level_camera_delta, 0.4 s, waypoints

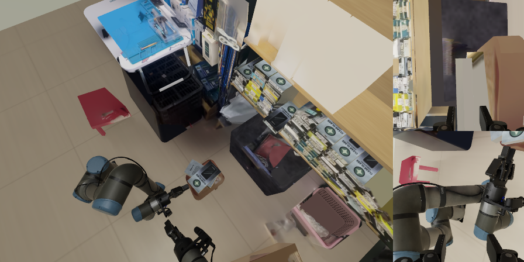R -102 969 51, -47 65 60, 50 76 -42, 49. L -56 1263 272, 88 0 47, 0 100 1, 30. Camera 1462, 0 90 45, 100 0 0

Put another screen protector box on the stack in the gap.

R500500500500500500501 L535498519500500500499
